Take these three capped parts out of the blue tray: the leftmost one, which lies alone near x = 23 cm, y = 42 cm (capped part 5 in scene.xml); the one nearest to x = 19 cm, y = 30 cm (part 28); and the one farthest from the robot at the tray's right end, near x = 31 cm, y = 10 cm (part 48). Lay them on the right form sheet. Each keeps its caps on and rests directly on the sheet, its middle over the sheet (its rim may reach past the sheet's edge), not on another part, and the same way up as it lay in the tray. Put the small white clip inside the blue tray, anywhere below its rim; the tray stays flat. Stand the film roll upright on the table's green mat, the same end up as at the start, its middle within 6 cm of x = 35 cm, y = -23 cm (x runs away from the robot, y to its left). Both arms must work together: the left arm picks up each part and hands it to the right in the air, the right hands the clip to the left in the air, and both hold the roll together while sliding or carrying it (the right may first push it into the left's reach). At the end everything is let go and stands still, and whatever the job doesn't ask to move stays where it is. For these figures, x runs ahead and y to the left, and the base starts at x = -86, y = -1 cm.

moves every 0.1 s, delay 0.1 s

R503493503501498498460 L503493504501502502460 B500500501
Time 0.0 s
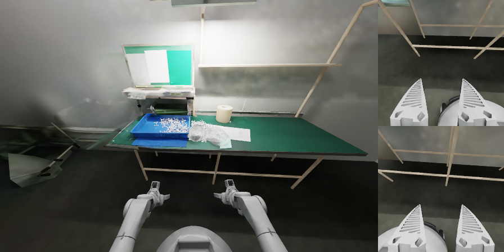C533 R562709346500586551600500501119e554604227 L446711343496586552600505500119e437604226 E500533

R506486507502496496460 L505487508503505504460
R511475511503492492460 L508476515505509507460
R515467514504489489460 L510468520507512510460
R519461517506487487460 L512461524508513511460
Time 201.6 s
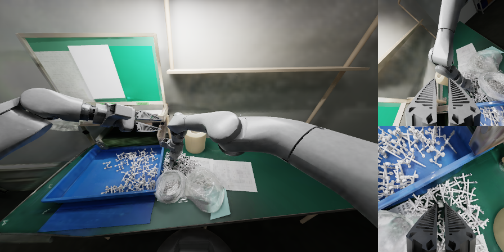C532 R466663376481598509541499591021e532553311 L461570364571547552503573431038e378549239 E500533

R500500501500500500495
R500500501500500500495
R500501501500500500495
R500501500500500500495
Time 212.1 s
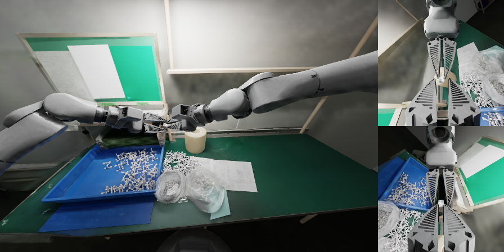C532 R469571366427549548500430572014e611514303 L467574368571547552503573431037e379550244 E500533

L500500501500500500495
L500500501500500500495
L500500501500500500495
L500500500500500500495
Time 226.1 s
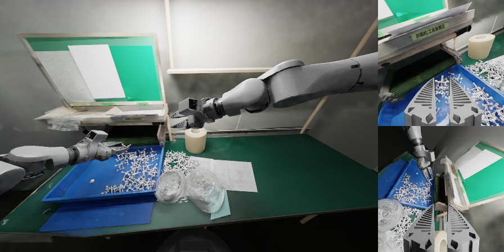C532 R476564361427549548499430571040e618512295 L403609368518553583588528462044e381550215 E500533

L542476495506518506500
L542475495506518505500
L541475495506518505500
L541474495506518506500
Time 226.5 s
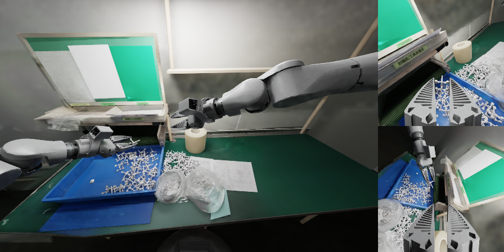C532 R476564361427549548499430571040e618512295 L419599366534549580574539445044e381547214 E500533

L542474495506519506500
L542474495506519506500
L540473496506518506500
L540472496506518506500
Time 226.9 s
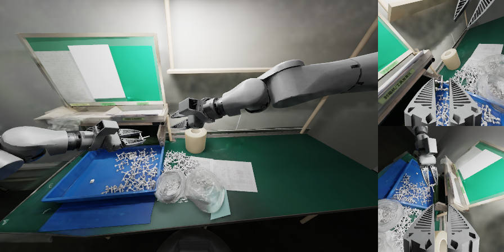C532 R476564361427549548499430571040e618512295 L435589365550546573555549432044e379543218 E500533

L539472496507518506500
L539472496507519506500
L540472496507519506500
L541472496506518506500
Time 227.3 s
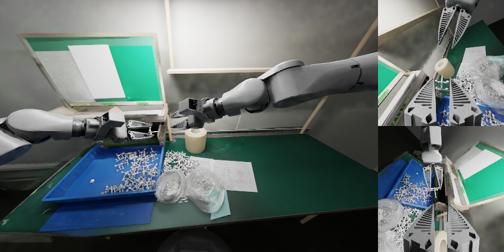C532 R476564361427549548499430571040e618512295 L450578363563545563532558425044e378538226 E500533

L540473495506518505500
L538475495506517505500e502483530
L528480496505513504500e503487523
L520479499505510503500
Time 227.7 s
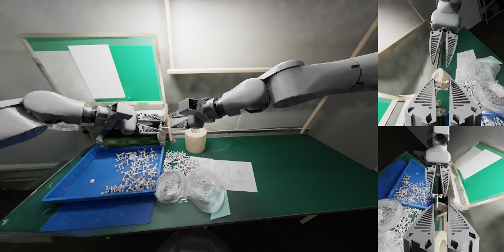C532 R476564361427549548499430571040e618512295 L465570361573546550511565425044e378531236 E500533

L510490499502505502500
L504497499
hold
hold
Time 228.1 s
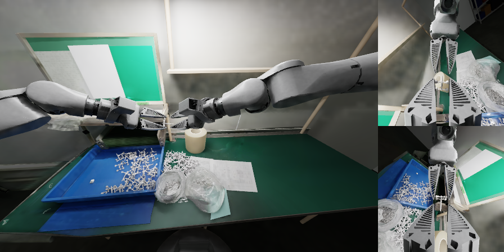C532 R476564361427549548499430571040e618512295 L469566362575546547505567426044e379528240 E500533

hold
R493504505499500502500e497504506
R479511513499499506500e490512516
R473514513499498507500e487515519
R483512505498498504500e492510512
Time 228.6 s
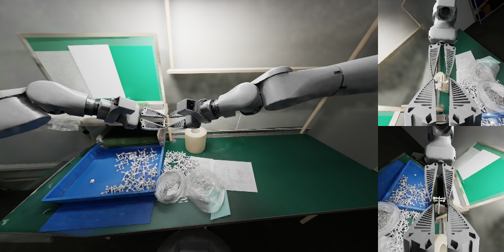C532 R470566365424545547503430572040e616514298 L469566361575546547505567426044e379528240 E500533

R494506500
R498501499
R499502499
R499502499
